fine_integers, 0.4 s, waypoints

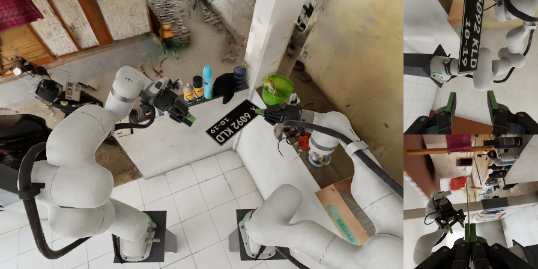R 416 -284 397, 35 93 -13, -7 -12 -99, 4. L 352 13 428, -48 -80 -35, -20 -29 94, 50. Camera -138 -30 1186, 49 0 -87, -2 -100 -1
41578,-28406,39743,-16779,3284,-2560,383,35193,1250,42838,18708,-5379,-3499,5022

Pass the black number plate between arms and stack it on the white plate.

43599,-24222,39067,-15643,1652,-1623,5,36334,1598,43224,18992,-5438,-3644,4982
